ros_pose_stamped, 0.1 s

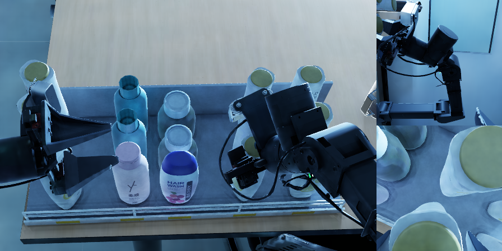R 378 -147 167, 44 22 -87, 45 -89 0, 61. L 306 84 328, 18 -98 1, 0 1 100, 84. Camera 5 1 872, 52 -4 -85, -1 -100 4
right_pose: {position: {x: 0.3782, y: -0.1470, z: 0.1673}, orientation: {x: -0.941, y: -0.223, z: -0.248, w: 0.057}}
right_gripper: {position: 0.0612}
left_pose: {position: {x: 0.3059, y: 0.0837, z: 0.3284}, orientation: {x: 0.700, y: 0.064, z: 0.063, w: 0.708}}
left_gripper: {position: 0.0839}

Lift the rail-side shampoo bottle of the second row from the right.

right_pose: {position: {x: 0.3802, y: -0.1459, z: 0.1621}, orientation: {x: -0.940, y: -0.227, z: -0.249, w: 0.057}}
right_gripper: {position: 0.0211}
left_pose: {position: {x: 0.3060, y: 0.0837, z: 0.3283}, orientation: {x: 0.700, y: 0.064, z: 0.063, w: 0.708}}
left_gripper: {position: 0.0850}
